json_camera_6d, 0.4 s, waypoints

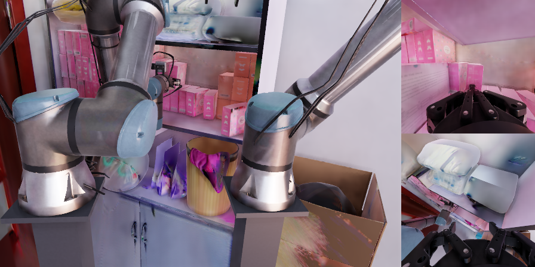R 62 -398 868, -11 62 78, 99 4 11, 88. L -137 -244 1280, 14 -29 95, 99 10 -12, 0. Camera 373, 5 -94 -35
{"right": {"position": [0.062, -0.398, 0.868], "rotation": [-0.036, -0.784, 0.619, 0.993, 0.043, 0.112], "gripper": 0.088}, "left": {"position": [-0.137, -0.244, 1.280], "rotation": [0.060, -0.953, -0.297, 0.988, 0.098, -0.116], "gripper": 0.000}}

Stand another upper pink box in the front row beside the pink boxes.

{"right": {"position": [0.062, -0.398, 0.868], "rotation": [-0.036, -0.784, 0.619, 0.993, 0.043, 0.112], "gripper": 0.088}, "left": {"position": [-0.131, -0.244, 1.276], "rotation": [0.058, -0.953, -0.296, 0.988, 0.097, -0.119], "gripper": 0.000}}
